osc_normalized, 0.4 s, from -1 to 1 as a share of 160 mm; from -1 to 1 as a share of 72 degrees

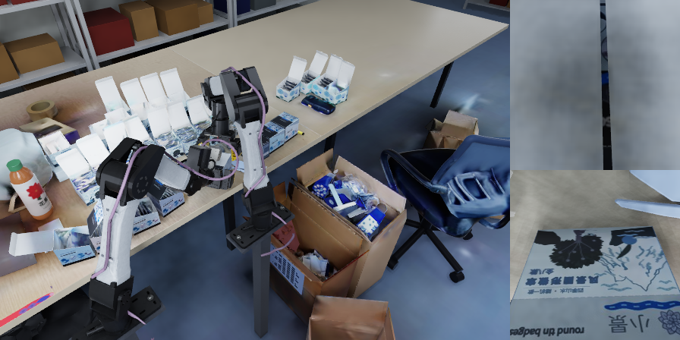R 279 -286 76, -15 22 -96, -84 -54 1, 94. L 253 -243 33, 45 -69 -57, -84 -54 0, 94. Camera -511 230 836, 57 -49 -66, -65 -76 -1

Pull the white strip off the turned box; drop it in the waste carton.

[-0.004, 0.002, -0.004, 0.001, 0.001, 0.001, -0.84, 0.000, -0.003, 0.000, 0.002, 0.000, -0.006, -0.86]
